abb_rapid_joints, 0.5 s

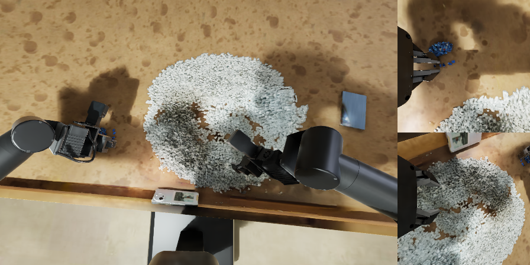R joints -53 -66 72 -132 -90 67 -22, 302 -176 82, 17 26 -95, 82 -57 0, 63. L joints -45 68 -67 -104 113 60 43, 347 315 16, 10 -3 -99, -26 -97 1, 18. Camera 252 -27 762, 19 0 -98, 3 -100 1
T_ROB_R: MoveAbsJ [-53.5,-66.2,71.6,-131.8,-89.8,67.4,-22.5], vmax, fine, tool0;
T_ROB_R: g_MoveTo 63.3;
T_ROB_L: MoveAbsJ [-44.7,67.5,-66.8,-103.9,112.6,60.3,42.8], vmax, fine, tool0;
T_ROB_L: g_MoveTo 17.8;

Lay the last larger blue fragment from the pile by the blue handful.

T_ROB_R: g_MoveTo 63.9;
T_ROB_L: MoveAbsJ [-48.3,71.8,-64.8,-109.2,124.4,63.4,51.4], vmax, fine, tool0;
T_ROB_L: g_MoveTo 32.9;
